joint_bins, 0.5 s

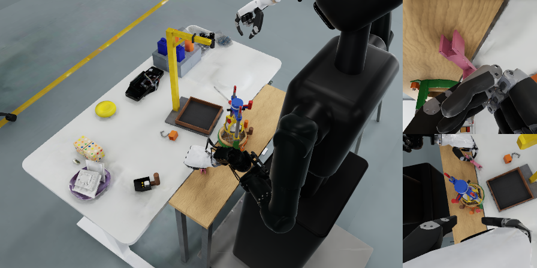R joints 150 -36 -39 101 1 13 -40, 378 -101 433, -12 48 -87, 98 -9 -19, 32, tips -15 117 192, -16 176 201, -26 128 150, -48 134 143, -69 139 137. L joints 11 7 -61 -99 135 -4 36, 337 182 46, 27 -65 -71, 93 35 3, 19, tips 57 135 191, 60 178 200, 60 135 146, 80 139 136, 101 145 128. Camera -145 775 1143, 40 -48 -78, -77 -64 0

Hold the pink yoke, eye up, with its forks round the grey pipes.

128 128 128 128 128 128 128 96 128 128 128 128 128 128 128 128 128 128 128 128 128 128 128 128 128 128 128 128 128 128 80 128 126 128 128 130 128 128 128 128 128 128 128 128 128 128
